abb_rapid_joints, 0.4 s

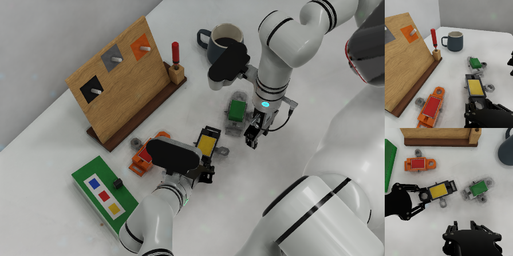R joints 55 116 50 90 45 -98 -106, 226 -34 93, 0 0 -100, 5 -100 0, 34. L joints -12 -95 -54 -81 -86 40 249, 291 80 52, 25 -65 -72, -93 -36 0, 32. Camera -31 463 1079, 33 -37 -87, -75 -66 0
T_ROB_R: MoveAbsJ [55.0,115.9,50.1,90.1,44.9,-97.6,-105.8], vmax, fine, tool0;
T_ROB_R: g_MoveTo 33.9;
T_ROB_L: MoveAbsJ [-12.1,-95.2,-54.5,-81.2,-86.1,39.8,249.3], vmax, fine, tool0;
T_ROB_L: g_MoveTo 31.7;

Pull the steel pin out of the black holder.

T_ROB_R: MoveAbsJ [56.5,114.5,48.2,90.1,47.3,-95.8,-103.7], vmax, fine, tool0;
T_ROB_R: g_MoveTo 33.5;
T_ROB_L: MoveAbsJ [-18.9,-97.0,-53.1,-79.6,-86.9,45.0,251.9], vmax, fine, tool0;
T_ROB_L: g_MoveTo 20.3;
